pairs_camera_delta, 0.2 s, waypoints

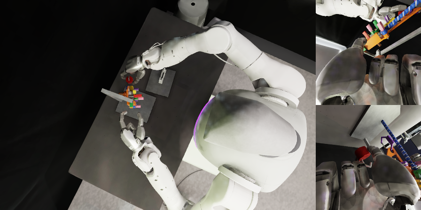R -161 -144 986, -31 53 79, 86 50 0, 38, tips -55 -63 201, -53 -111 201, -29 -70 100, -9 -76 95, 8 -85 85. L -117 43 799, 12 -95 29, -99 -11 4, 49, tips -51 68 197, -49 126 197, -23 78 97, -4 79 90, 17 85 83. Camera 1089, 0 -9 -100

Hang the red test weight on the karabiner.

R: position x=-3 y=+4 z=+2 rotation rx=+0.0 ry=+0.4 rz=+0.6 grip=-16 index index_x=+0 index_y=+0 index_z=+0 | L: position x=+0 y=+0 z=+0 rotation rx=-0.1 ry=-0.1 rz=-0.6 grip=+2 thumb thumb_x=+0 thumb_y=+0 thumb_z=+0 index index_x=+0 index_y=-1 index_z=+0 middle middle_x=+0 middle_y=+0 middle_z=+0
